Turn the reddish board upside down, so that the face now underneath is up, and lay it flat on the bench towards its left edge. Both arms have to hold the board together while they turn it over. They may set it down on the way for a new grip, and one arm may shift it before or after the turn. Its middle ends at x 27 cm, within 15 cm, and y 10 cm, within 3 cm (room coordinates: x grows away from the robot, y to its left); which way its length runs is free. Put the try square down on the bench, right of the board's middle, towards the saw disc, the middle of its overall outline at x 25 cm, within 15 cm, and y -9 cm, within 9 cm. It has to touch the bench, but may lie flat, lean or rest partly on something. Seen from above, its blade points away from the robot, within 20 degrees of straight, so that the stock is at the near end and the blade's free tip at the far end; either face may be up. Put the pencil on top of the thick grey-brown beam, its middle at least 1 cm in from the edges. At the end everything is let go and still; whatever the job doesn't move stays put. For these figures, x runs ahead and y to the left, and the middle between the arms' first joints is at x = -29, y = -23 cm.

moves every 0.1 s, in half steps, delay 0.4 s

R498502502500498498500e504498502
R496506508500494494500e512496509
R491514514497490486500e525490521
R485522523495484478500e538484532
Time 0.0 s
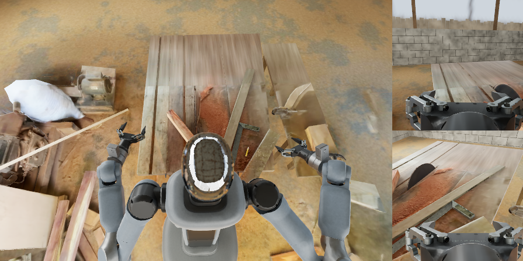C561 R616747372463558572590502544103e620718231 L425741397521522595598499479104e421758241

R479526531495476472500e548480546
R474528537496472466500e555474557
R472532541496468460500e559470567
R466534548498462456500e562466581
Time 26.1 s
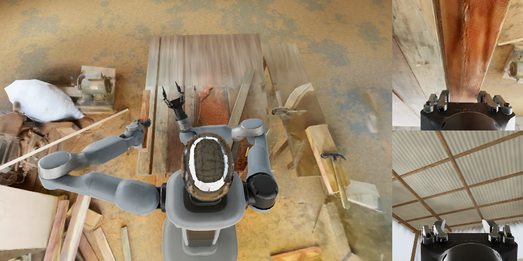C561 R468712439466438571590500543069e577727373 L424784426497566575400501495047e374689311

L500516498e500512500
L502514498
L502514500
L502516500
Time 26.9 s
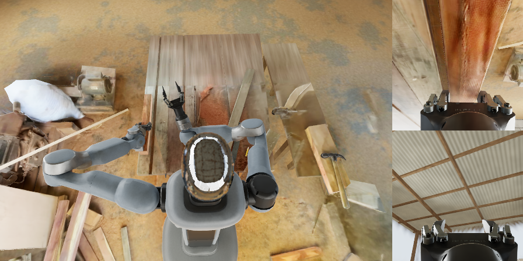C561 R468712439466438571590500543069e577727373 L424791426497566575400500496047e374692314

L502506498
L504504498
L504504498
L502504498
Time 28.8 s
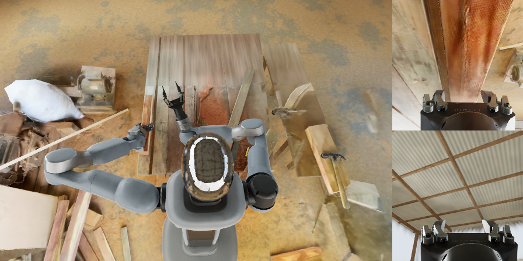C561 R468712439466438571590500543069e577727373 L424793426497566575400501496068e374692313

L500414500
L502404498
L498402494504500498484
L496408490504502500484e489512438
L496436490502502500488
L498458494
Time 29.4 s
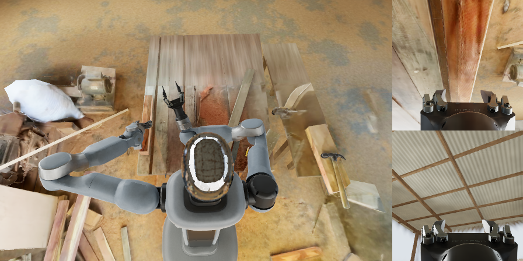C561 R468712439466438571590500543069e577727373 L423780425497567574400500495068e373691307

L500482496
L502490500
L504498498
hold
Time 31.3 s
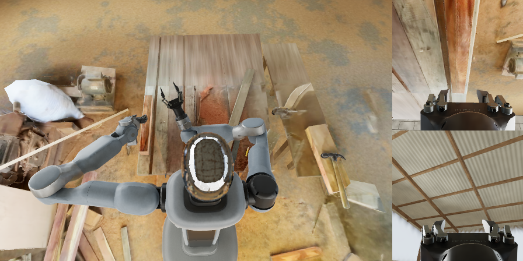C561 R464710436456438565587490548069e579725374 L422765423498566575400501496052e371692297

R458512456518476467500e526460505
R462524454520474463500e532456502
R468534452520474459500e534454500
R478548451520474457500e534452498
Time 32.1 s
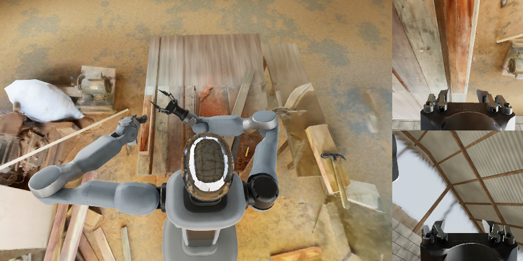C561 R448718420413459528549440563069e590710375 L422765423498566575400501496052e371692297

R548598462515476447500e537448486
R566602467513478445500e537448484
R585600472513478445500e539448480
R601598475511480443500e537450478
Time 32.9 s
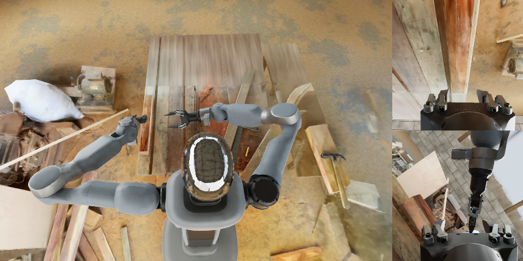C561 R467757404406532492469421552069e605689369 L422765423498566575400501496052e371692297

R658556490503488448500e533462468
R662546490502490450500e532464466
R662534488500490452500e530468466
R660522486500492454500e528470467
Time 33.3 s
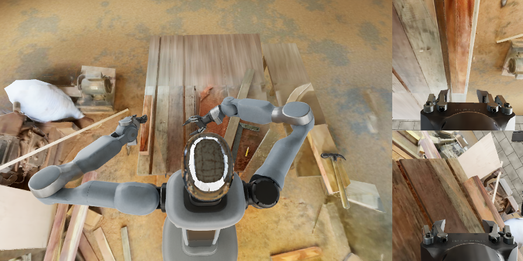C561 R496775400427567483434439543069e613681364 L422765423498566575400501496052e371692297

R653512485500494456500e528472467
R647502485498494460500e525476469
R637496483496494462500e523480471
R627490484496496466500e521484473
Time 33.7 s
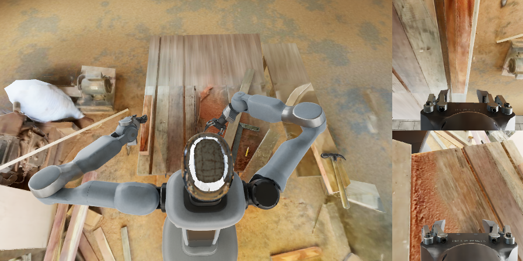C561 R530783398457588479414467538069e619674357 L422765423498566575400501496052e371692297

R615486482497498470500e519484473
R603484485497498472500e517486477
R587484486497498476500e513490481
R571484487497498480500e511492483
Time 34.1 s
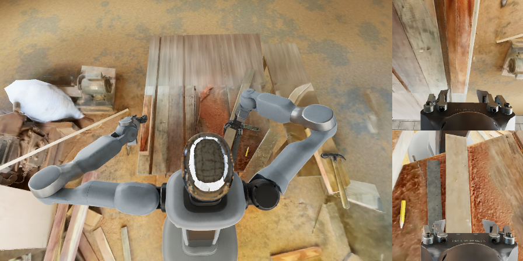C561 R560783394484596476407493535069e624670351 L422765423498566575400501496052e371692297

R558486489497498484500e509494488
R540488492497498488500e506496492
R522492495500500494500e504496494
R508496498e502498496
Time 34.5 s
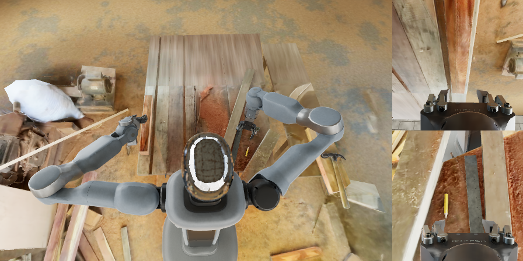C561 R579780391501596473407510534069e626668347 L422765423498566575400501496052e371692297

hold
hold
hold
hold
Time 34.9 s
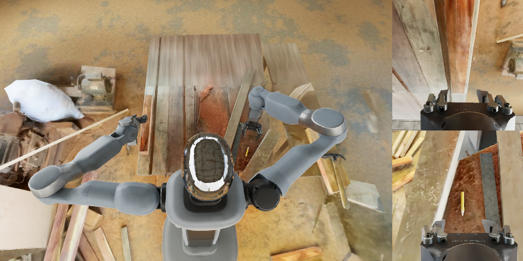C561 R584779390506596472407515534069e627667345 L422765423498566575400501496052e371692297

R500508496500500500460
R500516492500500500460
R497522484498500500461e490488506
R495524482498500500480e488484507
R497522484500498498491
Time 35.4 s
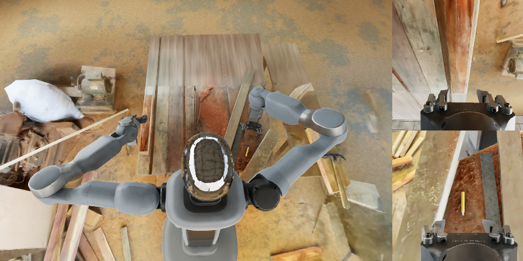C561 R584779390506596473407515534059e627667345 L422765423498566575400501496052e371692297

R497524484
R495524480
R497524480
R497516488e494494504
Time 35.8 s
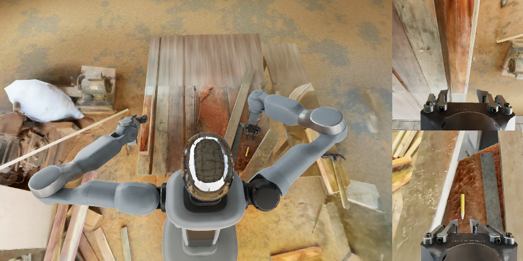C561 R584783387506596473407516534021e627666346 L422765423498566575400501496052e371692297

R498514490e492492506
R498514490
R500514490
R497516488
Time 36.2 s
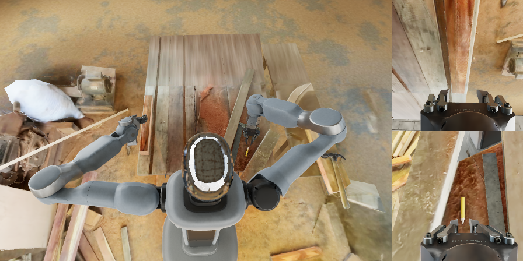C561 R583788384506596472407516534020e627667346 L422765423498566575400501496052e371692297

R500516490
R500516490
R500512494
R500510494
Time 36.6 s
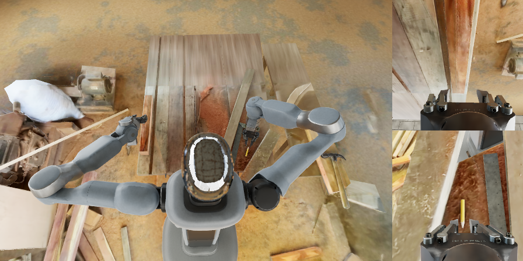C561 R583790383506596473407516533020e626667347 L422765423498566575400501496052e371692297

R500512494
R500512494
R500512494
R500510496
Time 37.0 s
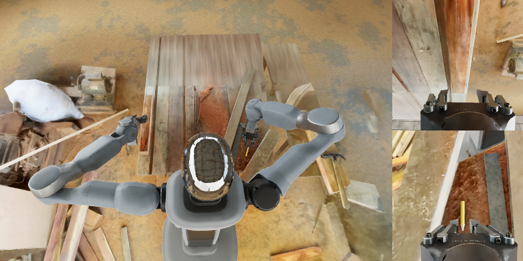C561 R582793382506596473407516533020e626668347 L422765423498566575400501496052e371692297

R500508496
R500508496
R502508496
R502510496
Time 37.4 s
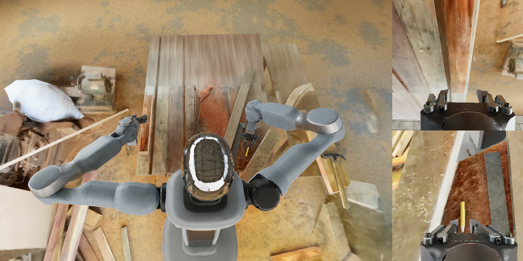C561 R582795381506596472407516533020e626669348 L422765423498566575400501496052e371692297

R500510496
R500510496
R500508496
R500508496
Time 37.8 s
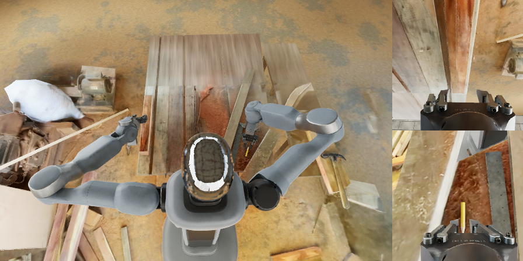C561 R583796380506596473407516533020e626669348 L422765423498566575400501496052e371692297

R500510496
R502508496e506512498
R502504498e506510498
hold
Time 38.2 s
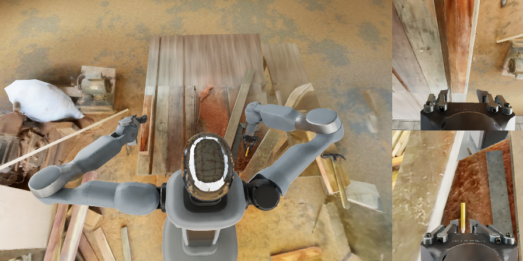C561 R583797380506596473407516533020e626670348 L422765423498566575400501496052e371692297

hold
hold
hold
R500502500500502500480
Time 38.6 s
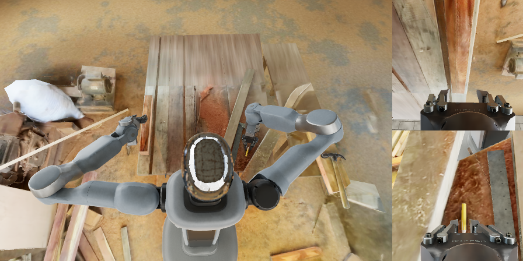C561 R583798380506596472407516533020e627671348 L422765423498566575400501496052e371692297

R500502500500502500480
R498502500500500500488
R498500500500500500494
R498500500500500500494
R500500500500500500494
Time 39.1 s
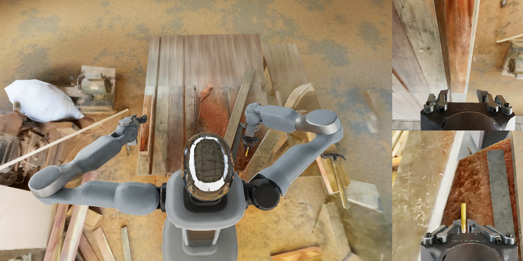C561 R583799380506596472407516534006e627671348 L422765423498566575400501496052e371692297

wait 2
R496472508e500486494
R491406520e497456482
R485354531e496432468
R487372529e497442470
R495440512e499474484
R500488502
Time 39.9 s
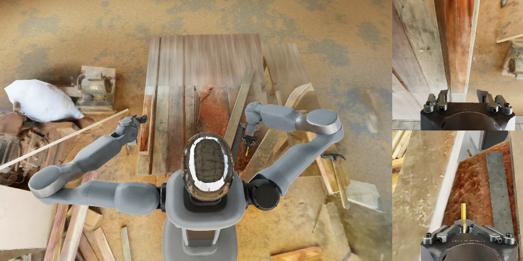C561 R582791380506595470407517534006e627668347 L422765423498566575400501496052e371692297

hold
hold
hold
R522498507502510502494e509498486
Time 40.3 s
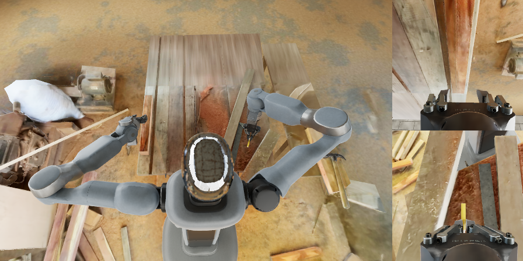C561 R580775384506596472407516534006e627661342 L422765423498566575400501496052e371692297

R575492526504538506494e532498452
R634488546511566512494e554502417
R669492548515578515494e563512399
R658500532513572515494e554522407
R611504517509550512494e535520438
R548500508506522504494e515508473
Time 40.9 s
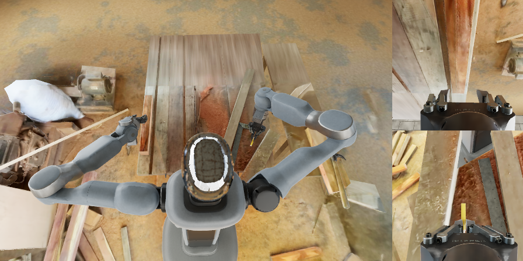C561 R594774388496597475417511555006e632662335 L422765423498566575400501496052e371692297

R510498504
hold
hold
hold
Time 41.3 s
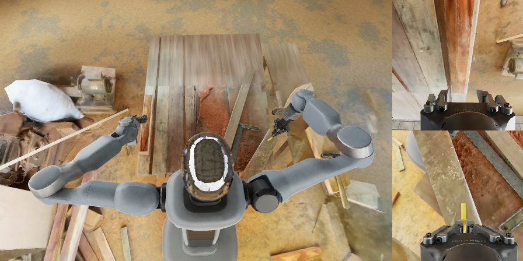C561 R617774392481597486442501581006e640664322 L422765423498566575400501496052e371692297

hold
R500518502e498504510
R500550502e497512522
R502560498e495516526
R502534496e497510514
R500506500
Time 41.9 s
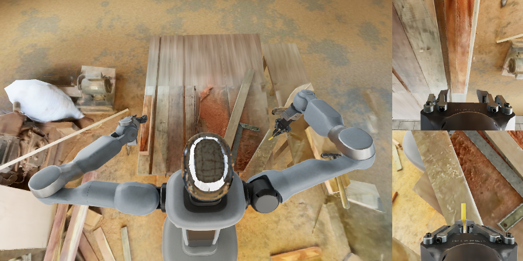C561 R616775392481597487442500582006e640665321 L422765423498566575400501496052e371692297

hold
hold
hold
R500500502500498500540
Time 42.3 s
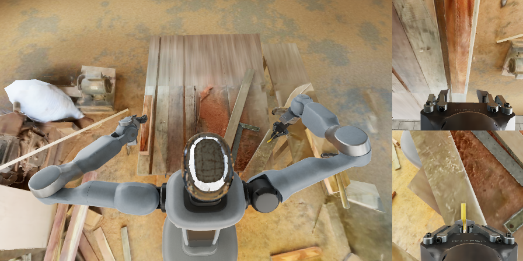C561 R616783392481597486442500582006e640666324 L422765423498566575400501496052e371692297

R500500502500498500540
R500500500500500500540
R500500500500500500523
R500500500500500500511
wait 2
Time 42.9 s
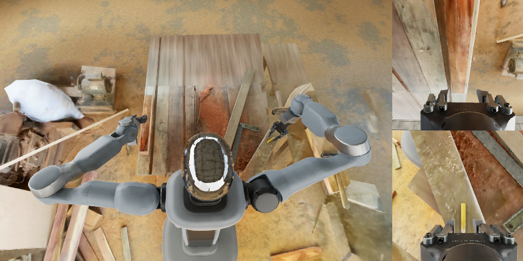C561 R616783392481597486442500581045e639666324 L422765423498566575400501496052e371692297

hold
hold
hold
hold
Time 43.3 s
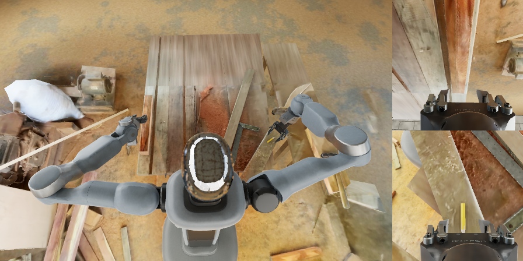C561 R616783392481597486442500581056e639665324 L422765423498566575400501496052e371692297

hold
hold
hold
R496478504e498494498
R491434512e498482490
R489420517e497480488
R493452516e498488492
R498488504
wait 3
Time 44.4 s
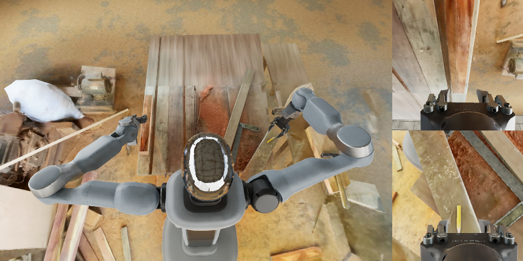C561 R615772394481597486441500581056e639663322 L422765423498566575400501496052e371692297

R496498502498502500500e496496506
R485498513498510498500e485484521
R473498527498520494500e468468538
R460500538496528492500e451454556
R454504546493534486500e433448571
R454510552495538480500e416448582
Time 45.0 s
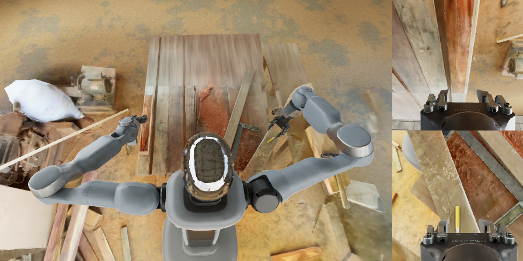C561 R613771395481597486444501583056e636661325 L422765423498566575400501496052e371692297

R455518556497542476500e400450585
R461524556499544470500e386458588
R469528554500544466500e376468584
R474530547502540462500e370480578
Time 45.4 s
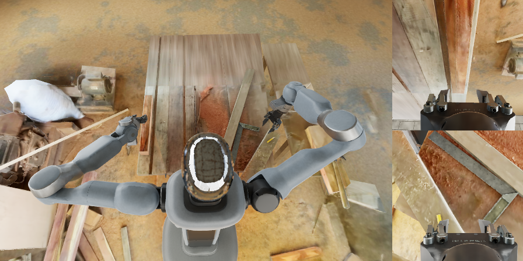C561 R603772405486598487467507594056e624652338 L422765423498566575400501496052e371692297

R482530539504536460500e369490568
R483524529504532462500e375500556
R491518520504526464500e386506544
R495514514506520468500e403510531
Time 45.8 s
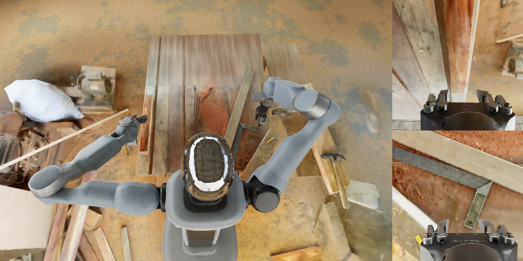C561 R595777416505599490502510599056e600645354 L422765423498566575400501496052e371692297

R496508508505514476500e429508519
R498504502501508486500e459506512
R502502504502504494500e484504505
R504500504
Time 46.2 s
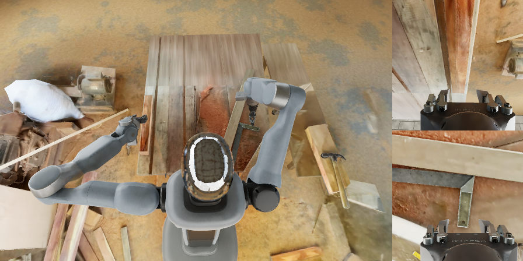C561 R592780421527596490524503597056e579645363 L422765423498566575400501496052e371692297

hold
hold
hold
hold
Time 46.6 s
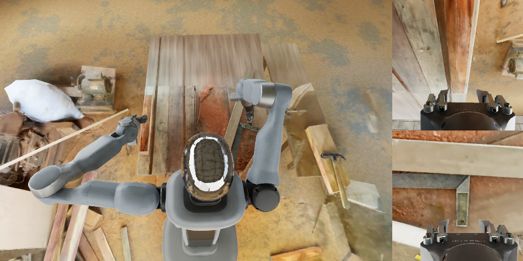C561 R592781421533594490528501596056e571647366 L422765423498566575400501496052e371692297

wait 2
R490538504e495526516
R474606507500502500500e484574545
R468628500e482590551
R482574495e489552527
R494514502
R498496506
hold
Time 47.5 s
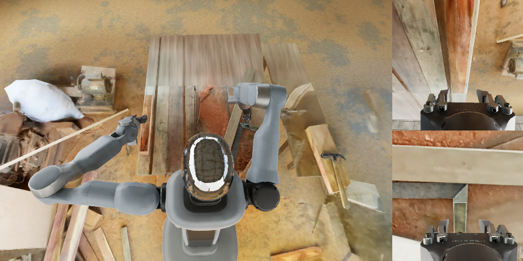C561 R588797422533594489529501596056e570653370 L422765423498566575400501496052e371692297

hold
hold
R498500500500502500460
R498500500500502500460
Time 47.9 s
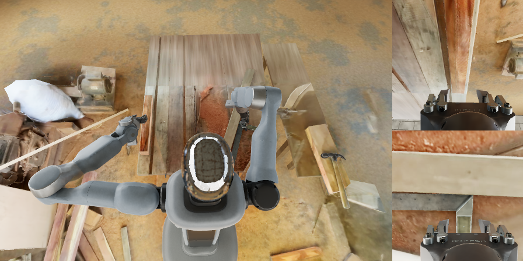C561 R588799422533594490529500596056e569658373 L422765423498566575400501496052e371692297

R498500500500500500460
R498500498500500500472
R498500500500500500472
R500500500500500500472
R500500500
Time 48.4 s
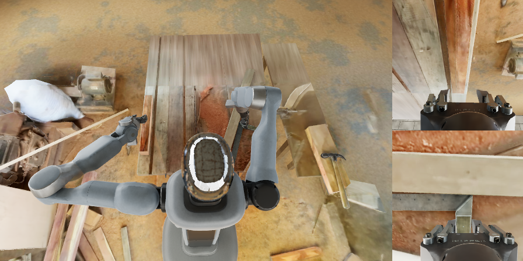C561 R588799423533594490530500596029e569658373 L422765423498566575400501496052e371692297

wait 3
R502474502e504482492
R512406507e508440468
R527326511e515392435
R538286504e518372411
R537302486e518386407
R527368479e513426431
